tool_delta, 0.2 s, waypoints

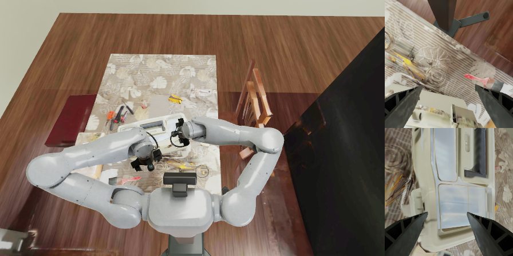R -74 1043 596, -37 84 40, -22 -49 84, 54. L -208 1010 399, 0 100 0, -87 0 -50, 77. Camera 1253, 0 86 52, 100 0 0

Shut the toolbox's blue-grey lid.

R485499468500500500502 L500500500500500500501
